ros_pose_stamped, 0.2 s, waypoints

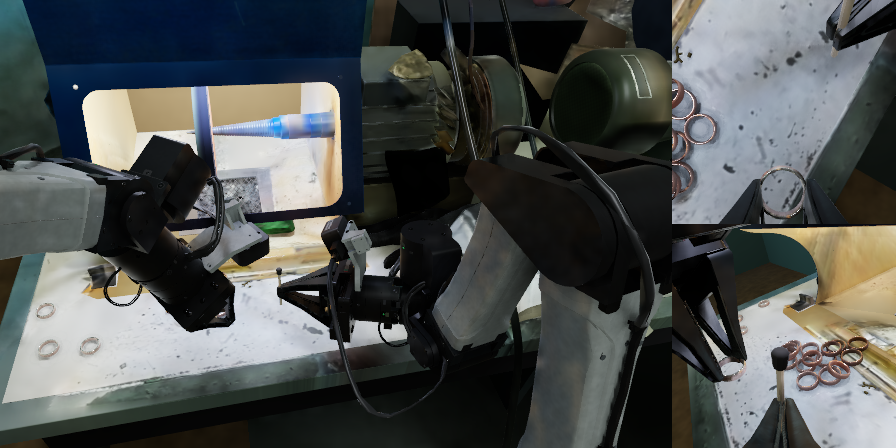R 306 -39 87, 33 93 -15, 90 -36 -23, 2. L 287 46 81, 16 -37 -91, -82 -57 9, 22. Camera -78 -2 564, 72 -17 -68, -16 -98 7
right_pose: {position: {x: 0.3059, y: -0.0388, z: 0.0869}, orientation: {x: -0.668, y: -0.362, z: -0.482, w: 0.436}}
right_gripper: {position: 0.0020}
left_pose: {position: {x: 0.2873, y: 0.0464, z: 0.0810}, orientation: {x: 0.870, y: -0.446, z: 0.162, w: 0.132}}
left_gripper: {position: 0.0222}

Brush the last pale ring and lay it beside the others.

right_pose: {position: {x: 0.2790, y: -0.0127, z: 0.0807}, orientation: {x: -0.667, y: -0.387, z: -0.453, w: 0.448}}
right_gripper: {position: 0.0000}
left_pose: {position: {x: 0.2936, y: 0.0596, z: 0.1282}, orientation: {x: 0.813, y: -0.535, z: 0.156, w: 0.168}}
left_gripper: {position: 0.0000}
